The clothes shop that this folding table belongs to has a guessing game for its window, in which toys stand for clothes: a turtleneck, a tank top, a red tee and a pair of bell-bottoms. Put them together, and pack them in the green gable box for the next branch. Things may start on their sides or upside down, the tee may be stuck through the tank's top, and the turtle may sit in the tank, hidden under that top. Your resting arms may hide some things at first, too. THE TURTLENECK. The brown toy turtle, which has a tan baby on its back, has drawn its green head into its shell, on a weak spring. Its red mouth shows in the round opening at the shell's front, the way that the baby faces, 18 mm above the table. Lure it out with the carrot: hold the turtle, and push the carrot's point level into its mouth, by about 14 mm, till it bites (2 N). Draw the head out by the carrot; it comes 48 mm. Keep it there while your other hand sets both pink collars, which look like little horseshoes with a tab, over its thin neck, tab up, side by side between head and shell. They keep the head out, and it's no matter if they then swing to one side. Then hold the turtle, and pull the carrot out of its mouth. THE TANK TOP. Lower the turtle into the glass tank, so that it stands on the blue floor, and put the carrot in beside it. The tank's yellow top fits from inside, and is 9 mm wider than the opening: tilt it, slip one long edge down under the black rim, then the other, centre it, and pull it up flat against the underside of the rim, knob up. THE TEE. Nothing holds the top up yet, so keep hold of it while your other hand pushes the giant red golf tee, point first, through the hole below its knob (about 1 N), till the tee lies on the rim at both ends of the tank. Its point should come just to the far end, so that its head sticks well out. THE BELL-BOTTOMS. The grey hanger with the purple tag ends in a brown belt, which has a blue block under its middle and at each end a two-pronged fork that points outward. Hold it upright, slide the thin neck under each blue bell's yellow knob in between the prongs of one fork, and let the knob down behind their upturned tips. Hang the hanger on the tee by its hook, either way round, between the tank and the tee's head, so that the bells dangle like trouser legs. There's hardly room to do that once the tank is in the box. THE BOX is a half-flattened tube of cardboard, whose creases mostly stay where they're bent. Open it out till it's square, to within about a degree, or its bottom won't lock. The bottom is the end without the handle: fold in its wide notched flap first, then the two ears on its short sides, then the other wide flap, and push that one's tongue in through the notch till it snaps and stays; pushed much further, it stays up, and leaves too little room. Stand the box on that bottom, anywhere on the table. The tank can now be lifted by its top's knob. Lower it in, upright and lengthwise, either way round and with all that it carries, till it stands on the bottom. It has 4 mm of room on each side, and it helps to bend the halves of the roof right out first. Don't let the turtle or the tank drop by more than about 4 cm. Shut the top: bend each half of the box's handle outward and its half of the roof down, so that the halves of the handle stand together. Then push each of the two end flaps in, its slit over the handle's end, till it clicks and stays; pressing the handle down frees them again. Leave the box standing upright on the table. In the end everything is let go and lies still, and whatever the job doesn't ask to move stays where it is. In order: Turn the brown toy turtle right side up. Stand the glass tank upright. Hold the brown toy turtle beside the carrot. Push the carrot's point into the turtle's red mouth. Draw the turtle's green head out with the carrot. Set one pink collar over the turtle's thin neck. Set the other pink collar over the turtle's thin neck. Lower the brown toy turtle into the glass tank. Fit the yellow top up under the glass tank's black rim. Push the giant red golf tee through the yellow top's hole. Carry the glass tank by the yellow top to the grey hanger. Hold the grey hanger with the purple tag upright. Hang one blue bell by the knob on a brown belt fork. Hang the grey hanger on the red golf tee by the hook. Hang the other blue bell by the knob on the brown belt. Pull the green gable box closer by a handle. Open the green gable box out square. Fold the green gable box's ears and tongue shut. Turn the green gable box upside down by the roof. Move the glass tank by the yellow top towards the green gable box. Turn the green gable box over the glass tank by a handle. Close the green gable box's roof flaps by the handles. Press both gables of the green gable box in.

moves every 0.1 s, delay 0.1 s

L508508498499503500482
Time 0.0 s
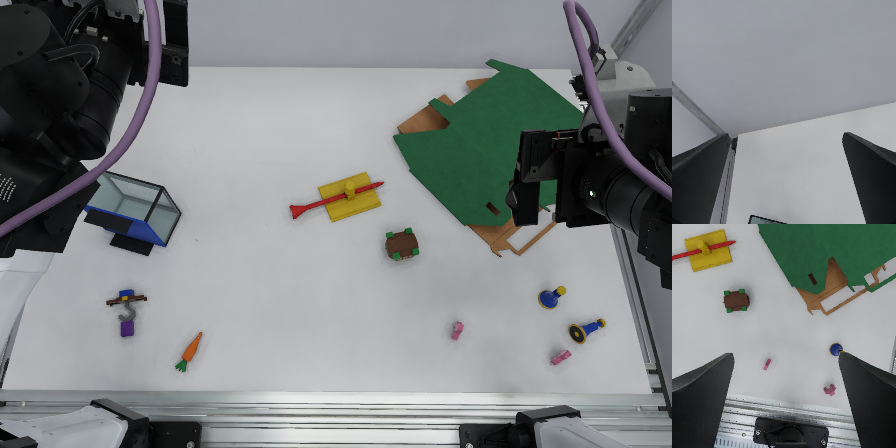C565 R562627322490572569599502513090 L443592358504503600596528496090

L516516496498506500482
L526525494497510500487
L532523490498513498500
L536515487501515496500
L536510486503515494500
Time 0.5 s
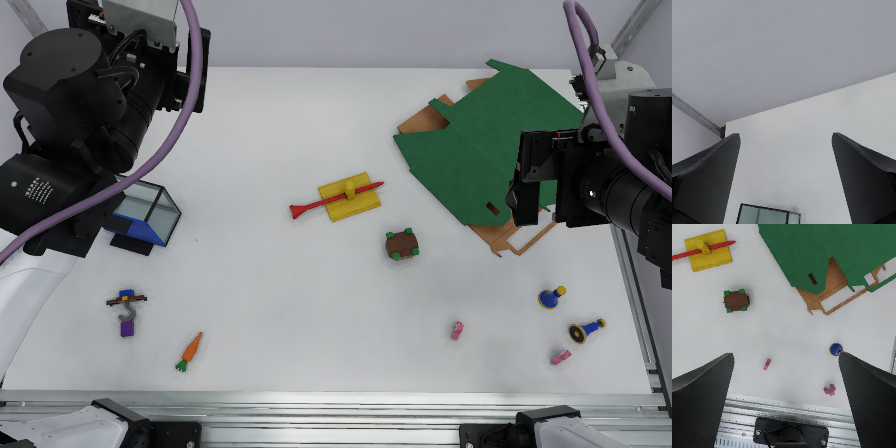C565 R562627322490572569599502513090 L452608357513515598593531483072

L536508486503515493500
L538510487503516493500
L529501490504512494500
L529502490503512494500
L531502490503513493500
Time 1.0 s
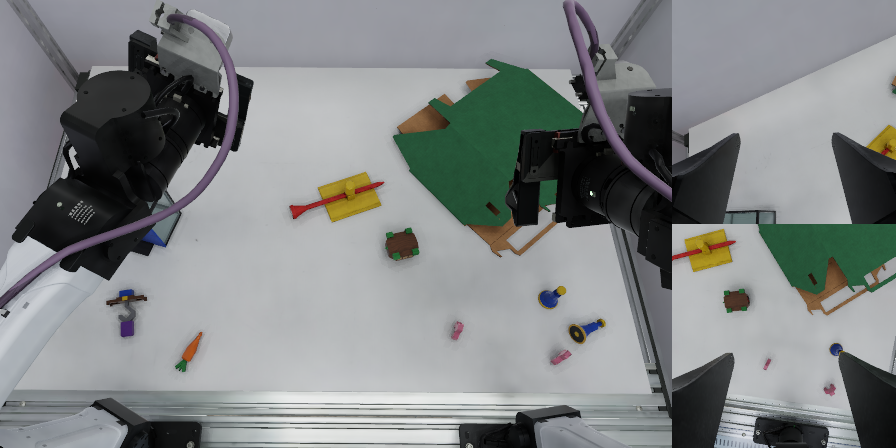C565 R562627322490572569599502513090 L462619354528518594590528468072

L536509488502514493500
L529504490502512494500
L530504490502512494500
L531504491503513493500
L537512490501514493500
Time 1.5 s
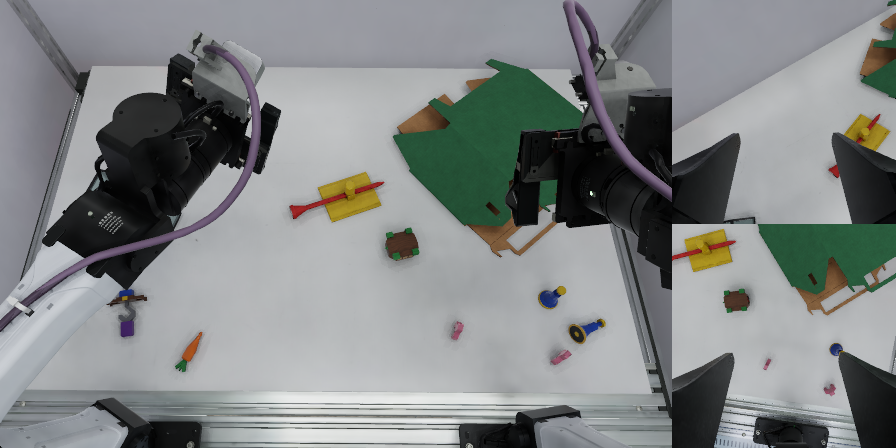C565 R562627322490572569599502513090 L471626352539521590586526457072

L531509491501512494500
L532508492501512494500
L534511494501513494500
L540520493499515495500
L534516494499512496500
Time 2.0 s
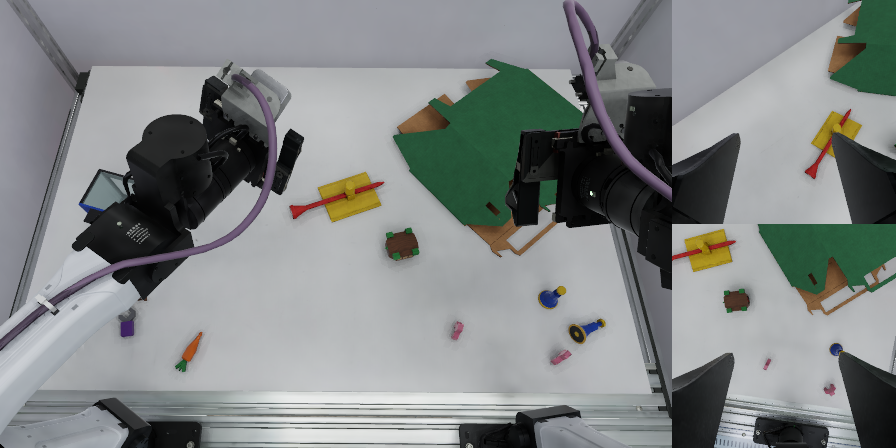C565 R562627322490572569599502513090 L481635349552523583580522444072

L534516493499513496500
L534514493500513495500
L539517492499515494500
L533513493500512495500
L534515492499513495500
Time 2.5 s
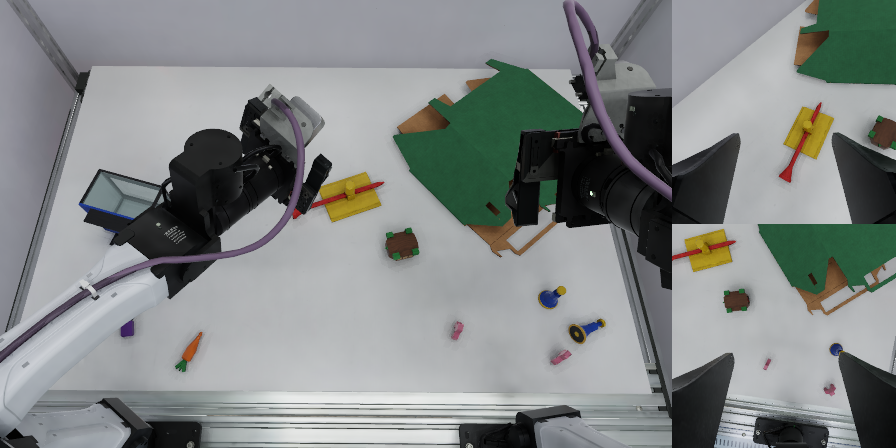C565 R562627322490572569599502513090 L492647346562528573571518432072

L534514491499513494500
L539517491499515494500
L533514492499512495500
L534516491499513495500
L535515490499513494500
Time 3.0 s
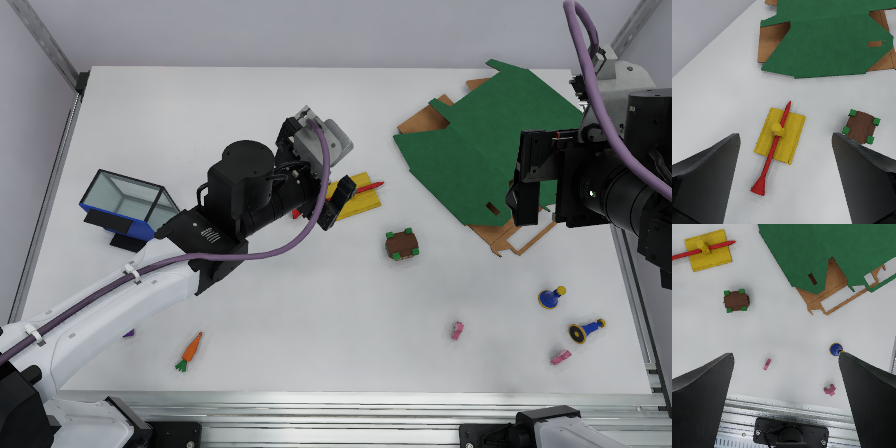C565 R562627322490572569599502513090 L501657344571531563562514423072

L539518490499515494500
L532514491499512495500
L532515490498513495500
L534514489499513494500
L539517489498515494500
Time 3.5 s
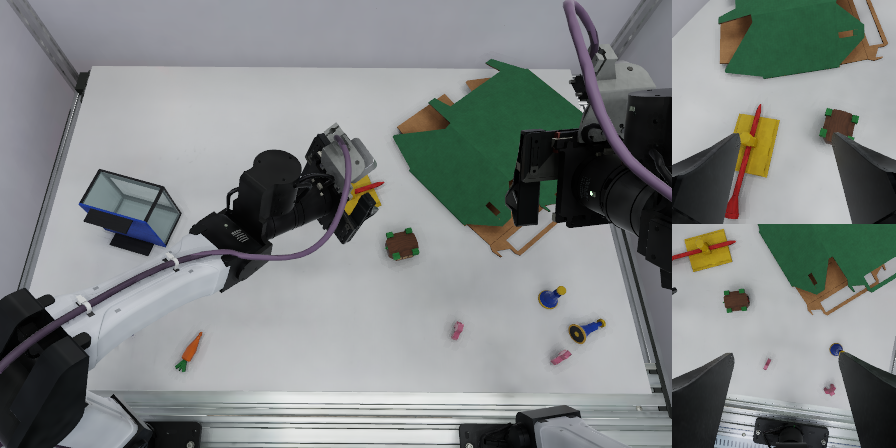C565 R562627322490572569599502513090 L512668342580532551551509414072

L533513490499513495500
L534511490499513495500
L536504492500514493500
L542504493500515492500
L537500494501513492500
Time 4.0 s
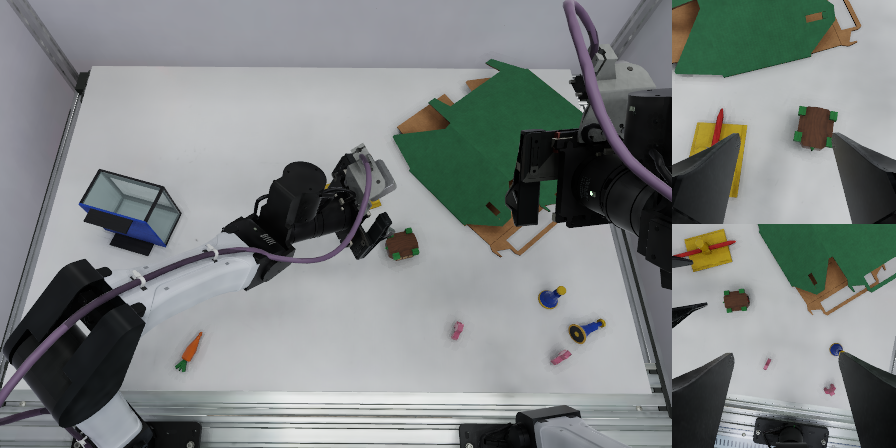C565 R562627322490572569599502513090 L520680339585536538540503408072

L533499494501512492500
L530494495502511492500
L530492497502510492500
L529493497502509493500
L525492496502508493500
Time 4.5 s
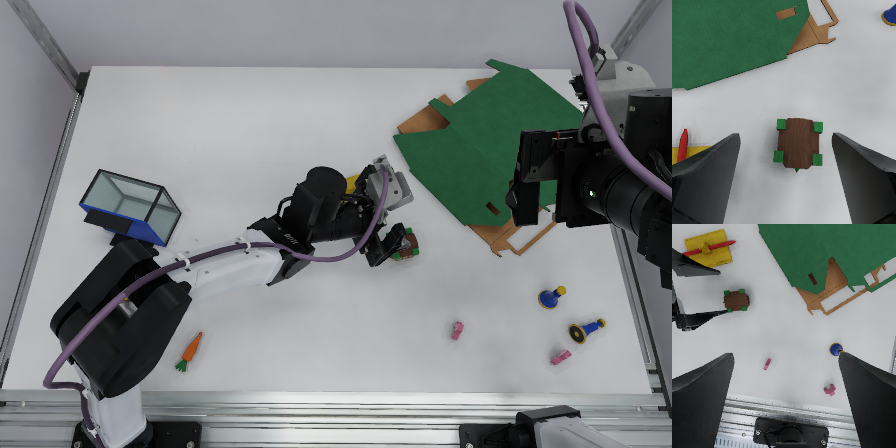C565 R562627322490572569599502513090 L528688337589536528530499405072

L521491497502507493500
L517490499503505493500
L515489501503504494500
L514490501503503494500
L513491500503503494500
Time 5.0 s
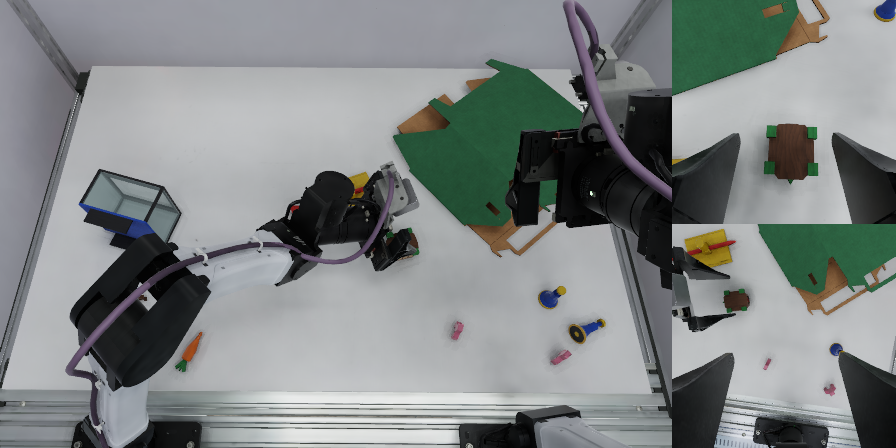C565 R562627322490572569599502513090 L530691336590535525527499404072

L513492500503503494500
L512490500503503495500
L511490499502503495500
L510489498502503495500
L510488498502503495500
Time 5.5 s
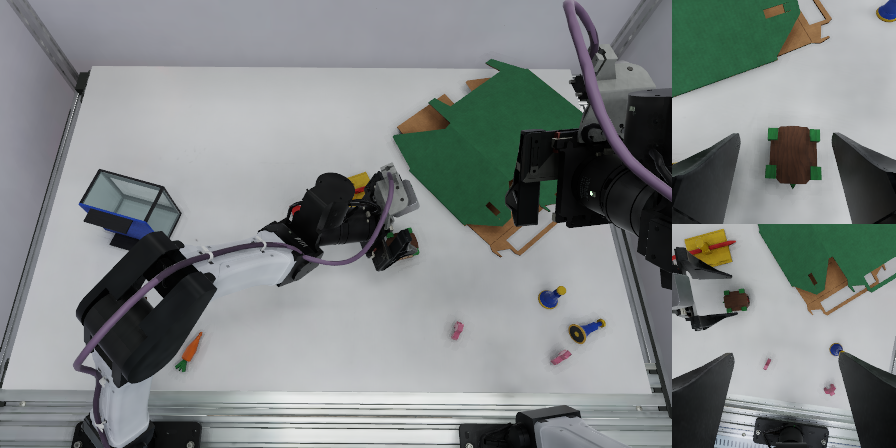C565 R562627322490572569599502513090 L531691337591534525527499404072

L510489498502503496500
L510490498501503496500
L509491498501503496500
L509490497501503496500
L509490498501503496500
L509491498501503496500
L509490498502503496500
L509490498502503496500
L509490498502503496500
L509491498502503496500
L509491498501503497500
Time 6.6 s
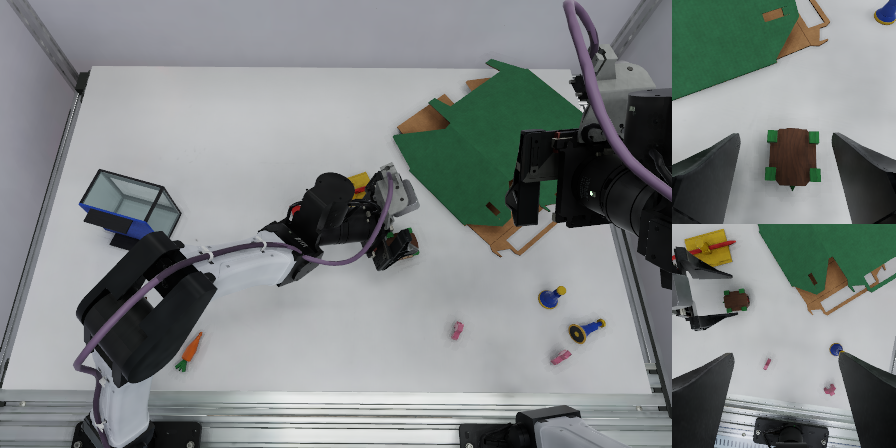C565 R562627322490572569599502513090 L531691337591533525527499404072

L508491499501502497500
L508492499501502497500
L507491500501502497500
L507491500501502497500
L507491500501502497500
L507491500501502497500
L507491500501501497500
L507491500501501497500
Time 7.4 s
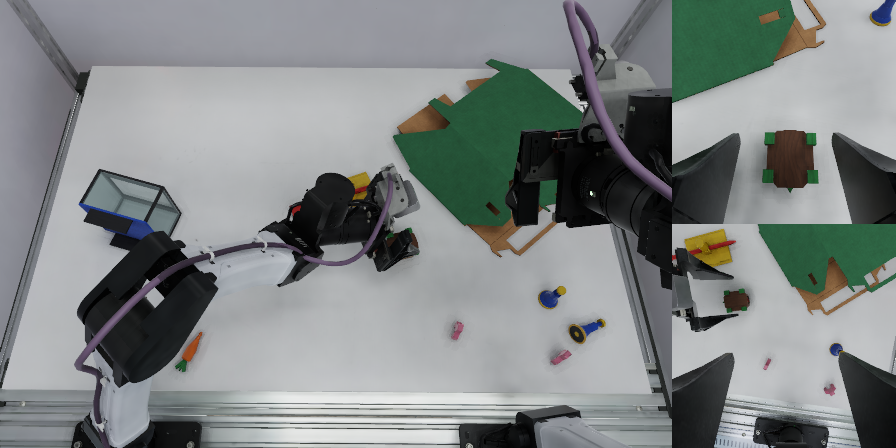C565 R562627322490572569599502513090 L531691336592532524525499403072

L507492501502501498500
L506492501
L506492501
L505492501
L505492502
L505492502
L505492502
L505493501
L505492502
L505494501
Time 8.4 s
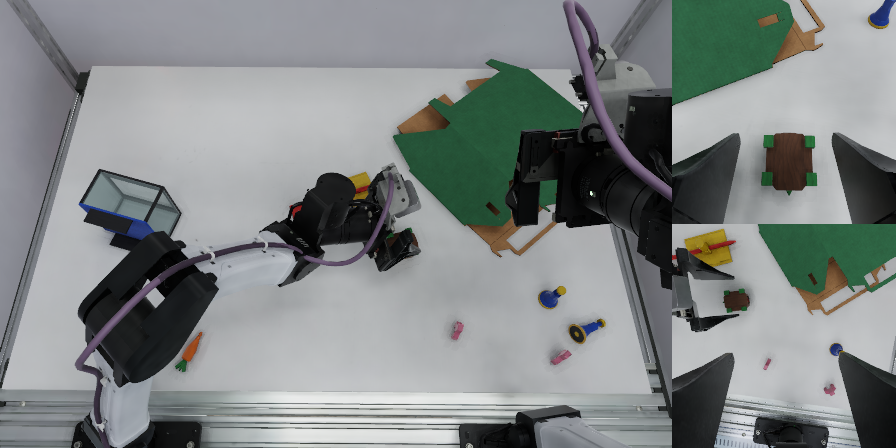C565 R562627322490572569599502513090 L532690336592531524525499403072

L504495501
L504496500
L503496500
L503496500
L503496501
L503496500
L503496501
L506503500
L508509499501501498500
L509515499
L508516499
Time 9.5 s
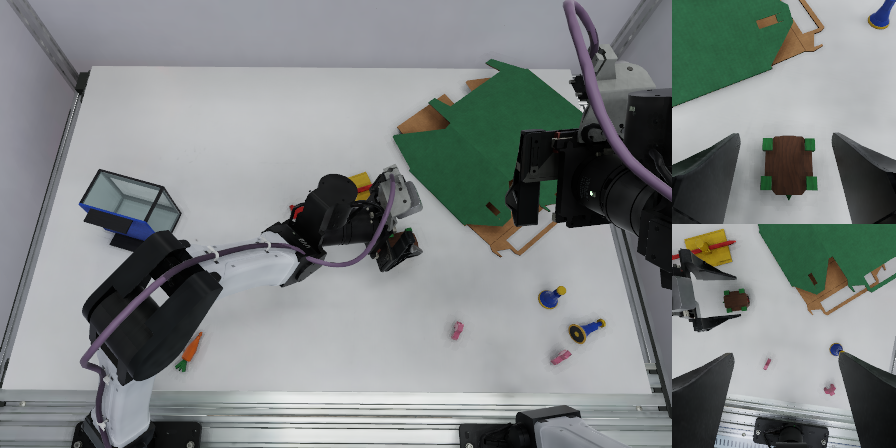C565 R562627322490572569599502513090 L533693336592531523524499403072

L505509500
L503505500
L502504500
L501507500
L500510499
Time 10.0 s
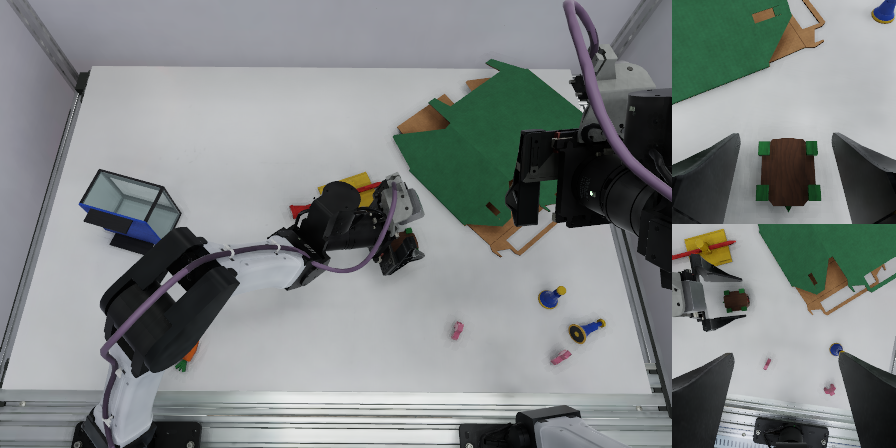C565 R562627322490572569599502513090 L535696336593529523524500403072

L499512498
L498511497
L498512497
L497512497499499501500
L497511496
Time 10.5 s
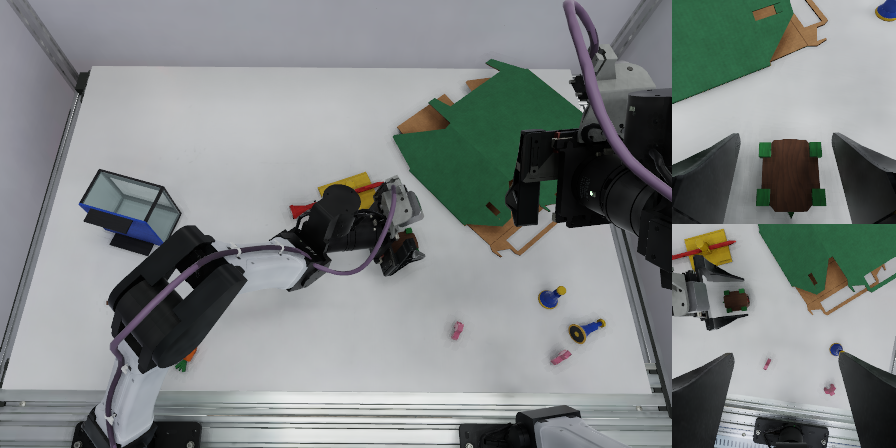C565 R562627322490572569599502513090 L535698337593529523524501403072

L496510496
L496509496
L496508496
L496508496
L496509496
L496509496
L496508496
L496509496
L496508496
L496509496
L496509496
L496508496
L496508496
L496508496
L496508496
L496509496
L497507497
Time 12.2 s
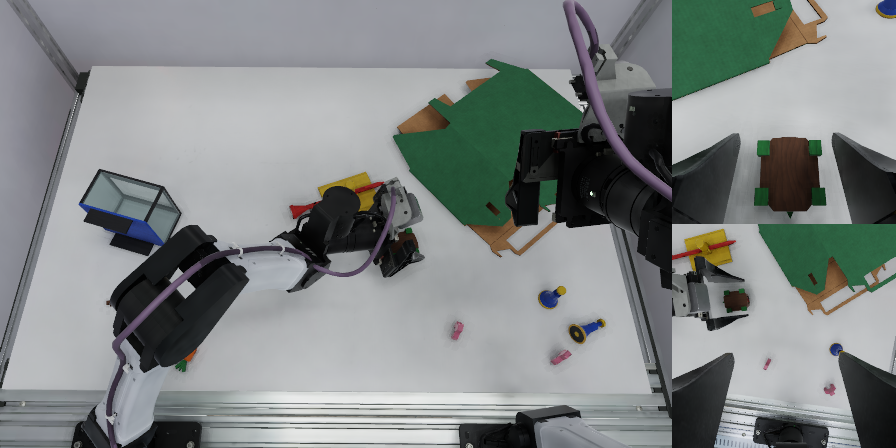C565 R562627322490572569599502513090 L535700336593530523524500403072

L499504499
hold
hold
L499502501
L499502501
L499502501
L499502500
L499502500
L499502500
L499502500
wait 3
L499502500499500500460
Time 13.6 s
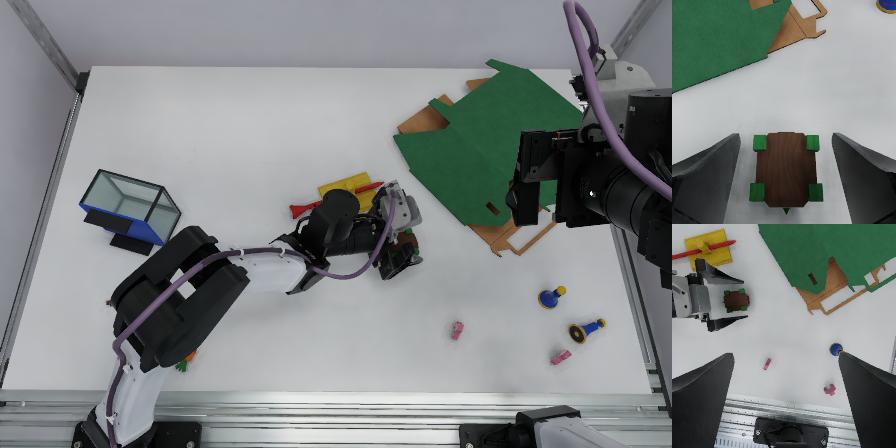C565 R562627322490572569599502513090 L534700336593530523524500403072

L499502500499500500460
L500501500500500500460
L500501500500500500460
L500501500500500500460
L500501500500500500460
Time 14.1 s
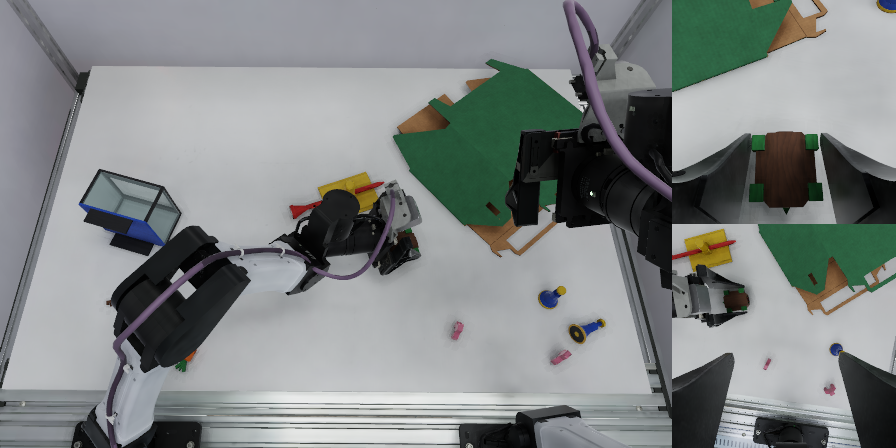C565 R562627322490572569599502513090 L534701336593530523525500403052

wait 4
L499490500
L499480500
L498466499
L498452499
L493449498494495502490
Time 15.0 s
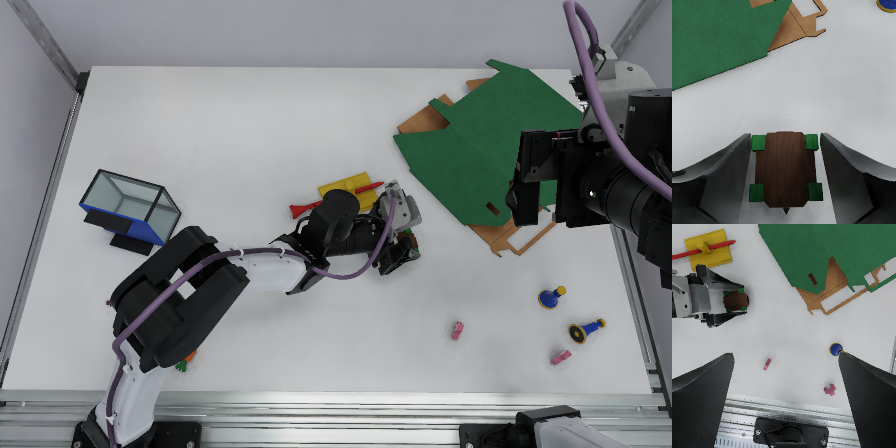C565 R562627322490572569599502513090 L533701335592533523525498403052

L491446500492491501490
R492508498501498501460 L488451501489486500490
R483516495503496501460 L487459501487484501490
R474524493505494502460 L486467500486484501490
R467521493509493503484 L486473499487485501490
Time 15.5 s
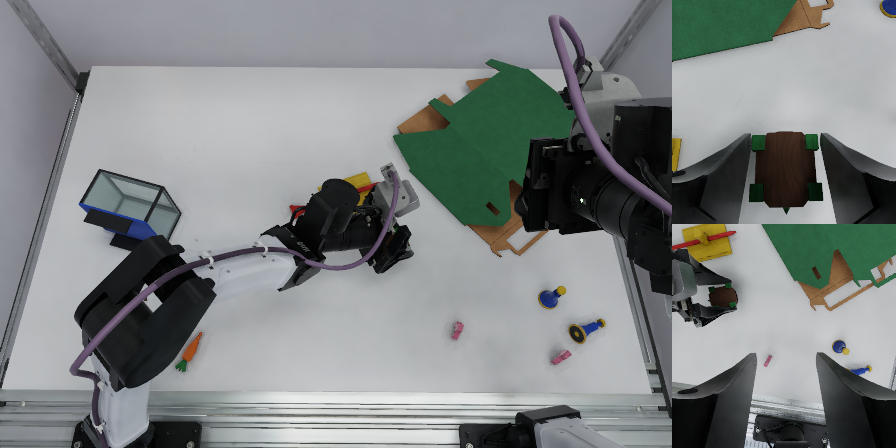C565 R557636318485575565598502519043 L528695333584545530541483410052

R467516497512494504488 L487475499488486501490
R468515500513495504500 L488474499489486501490
R468516502513496504500 L488473499490487500490
R467517503513496504500 L488471499490487500490
R476508506512499504500 L493469500494490498490
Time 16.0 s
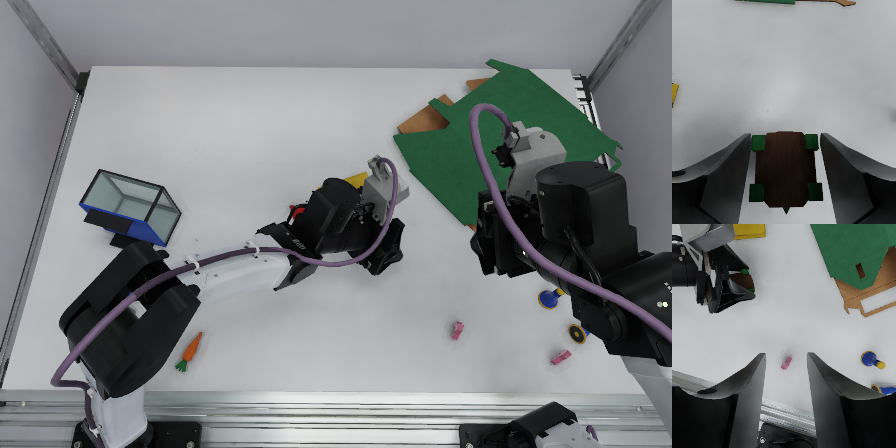C565 R545647313476571566595503531036 L523698332576555534555473421052

R476507506512499505500 L493468501494490498490
R475508506513499506500 L493468501494490498490
R469516501513497505500 L491468501493489499490
R476510502511498505500 L494466503495491497490
R475507504511499506500 L495464504495490497490
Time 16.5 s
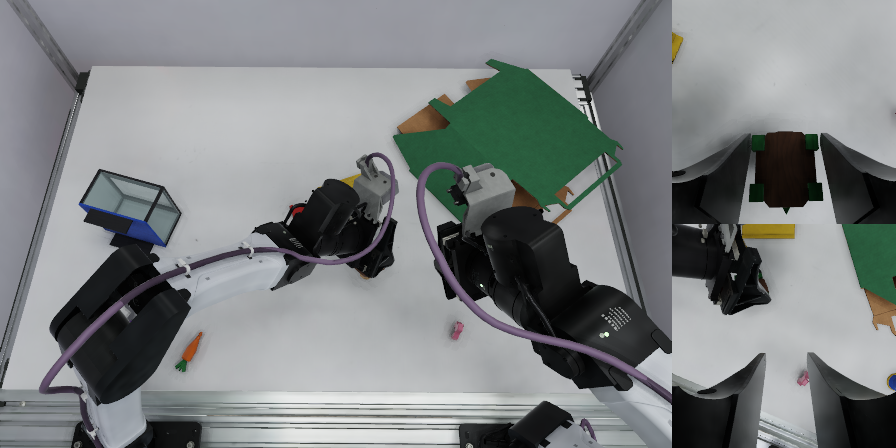C565 R535658310469566568591502540036 L518700330568564534565466432052

R473507505512499507500 L495464505495489497490
R468514502512497506500 L493463506494488498490
R474509501510497506500 L496461508497490496490
R474507504511499507500 L496460508496490496490
R472507504511499508500 L495461507495489496490
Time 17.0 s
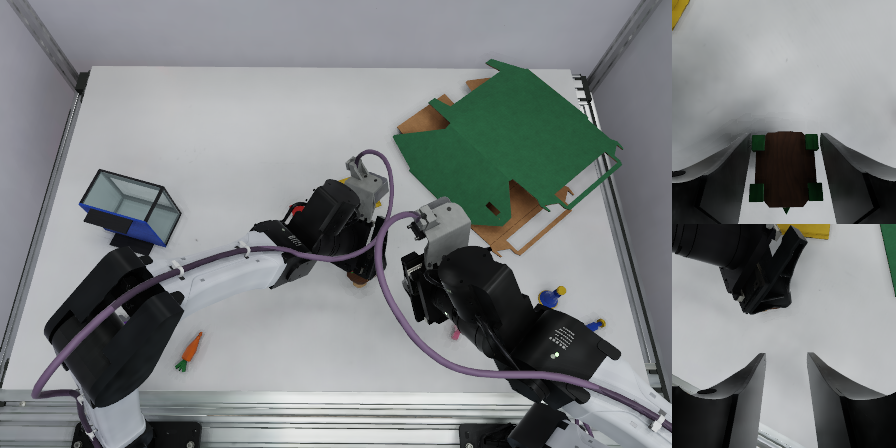C565 R526666308462561570588501547036 L515701327562571534574463444052

R465514500511497507500 L493463507494488498490
R472510501509498506500 L495463509496490497490
R472510504510498506500 L493463509496489497490
R471510504510498507500 L492464508495489497490
R465516500511496508500 L490465507493487498490
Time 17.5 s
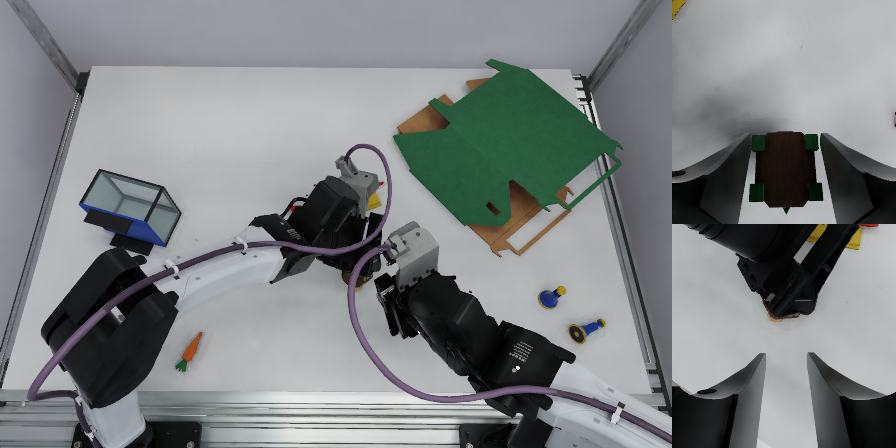C565 R516675305455555570584500554036 L511702326555578532581460457052

R472511501509498507500 L493464508496490497490
R471509501509498508500 L493465507495489498490
R468506503510498509500 L492467506494488498490
R463512500511496509500 L490467505492487499490
R464516498510495507500 L486469504489484500490
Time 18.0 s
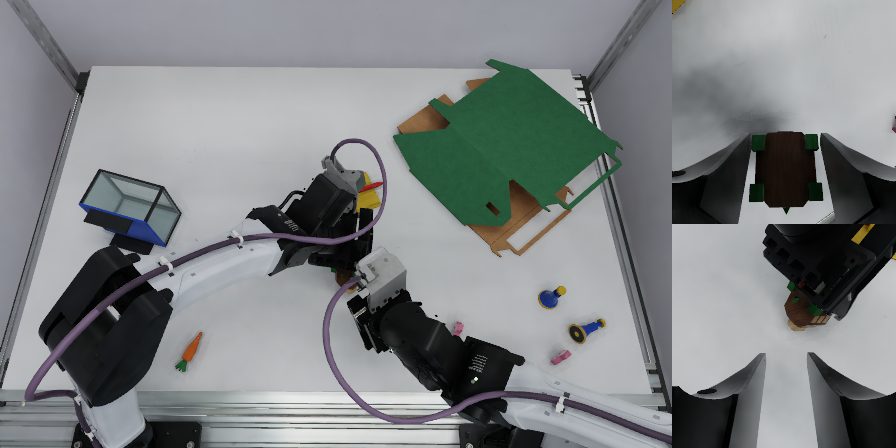C565 R506687302448551568579499561036 L507701326548583529587459473052

R467511499510496508500 L482472503487482502490
R475497503510498509500 L480475501484481503490
R483487505509500509500 L478478498483480504490
R491483507507502508500 L477482496481480504490
R495485506506502506500 L476486494480480505490
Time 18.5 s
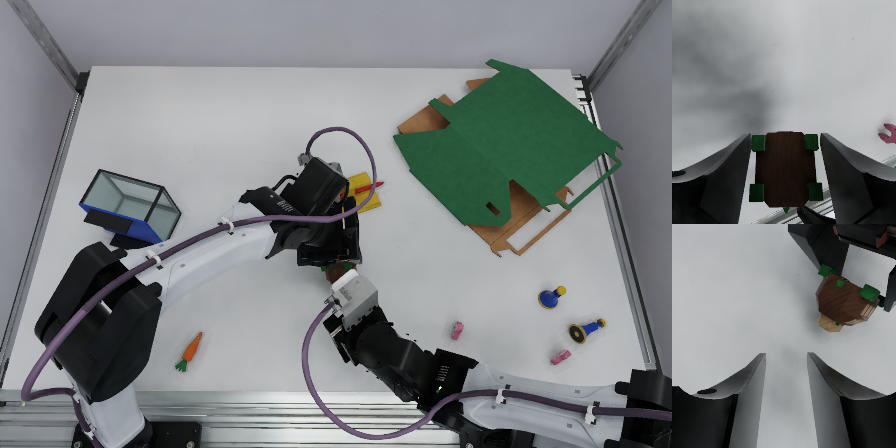C565 R498692300442545568576499565036 L500699326537590522592462502052

R497490504505502503500 L476489492478480506490
R498492504504502502500 L477491491477480506490
R499493503504501502500 L477492489476481506490
R499494503503501502500 L476492487476481506490
R499494503503501502500 L477491486476481505490
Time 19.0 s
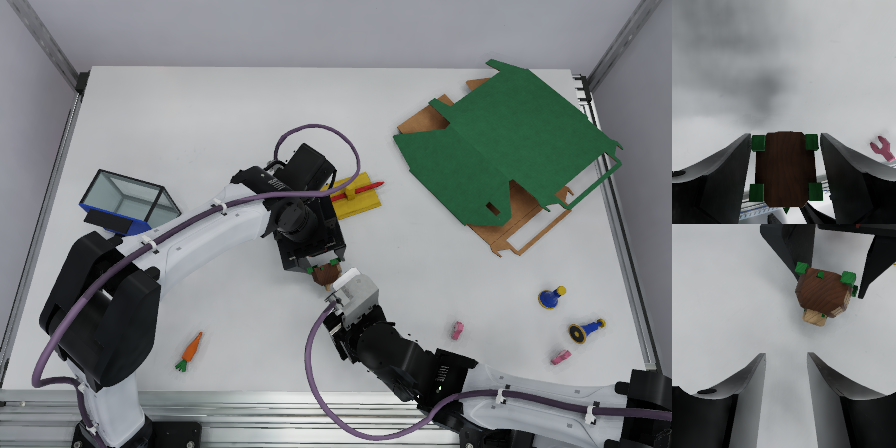C565 R498691301441543568576500565036 L493700325526596509592472529052

R499494502503501501500 L477490486475480505490
R499495502503501501500 L478490485475480505490
R499494502503501501500 L478489485475480505490
R500495503503501501500 L479490484476482505490
R499495502503501501500 L481489484477484504490
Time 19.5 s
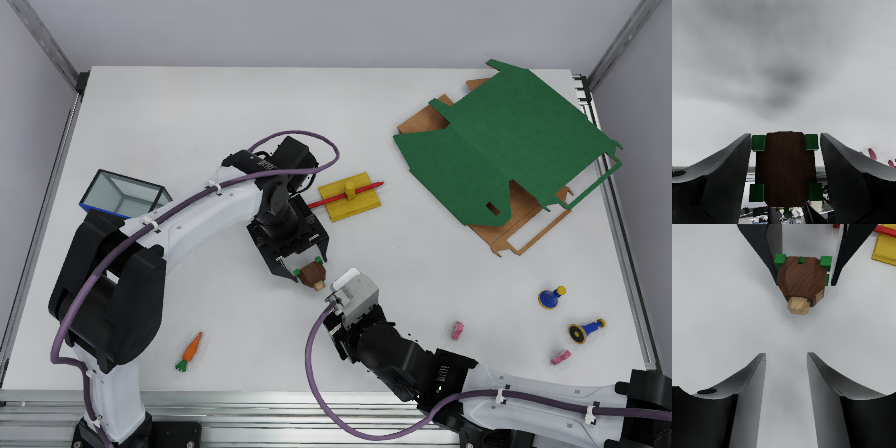C565 R498691301441543568576500565036 L485703324519598492583488554052

R499495502503501501500 L486488485482488503490
R499495502503501501500 L491489486486492501490
R499495502503501501500 L496489488490495500490
R500495503503501501500 L498492489492497499490
R499495502503501501500 L497495490492497500490
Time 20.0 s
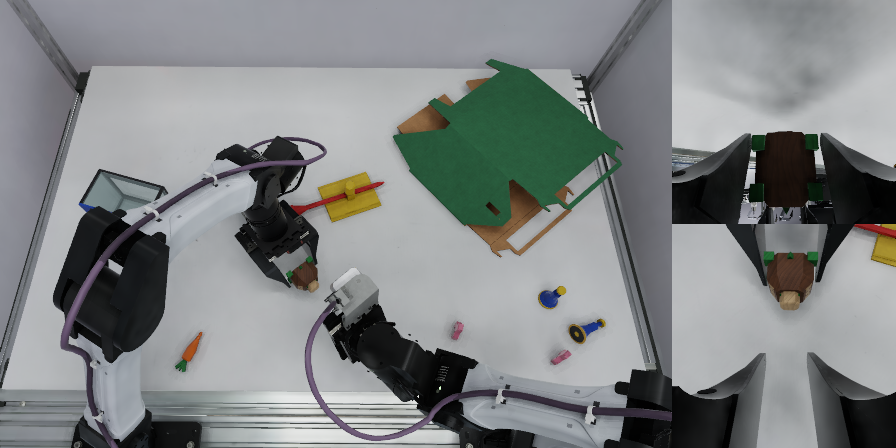C565 R498691301442543569576499565036 L482704322518597484578496562052

R500496502 L497497490492498500490
R500497501 L497498490493498499490
R500498501 L497495491493498499490
R500498501 L497493491494498499490
R500498501 L496491490494498499490
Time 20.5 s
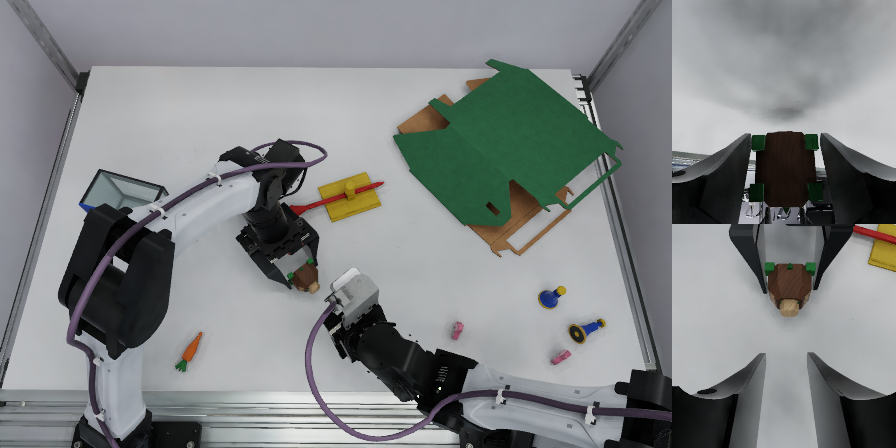C565 R497690301442542570576499565036 L483706322517597484578497563052

L496491490494498499490
L496491489493499499490
L496490489493499499490
L496490489493499499490
L496490489493499499490
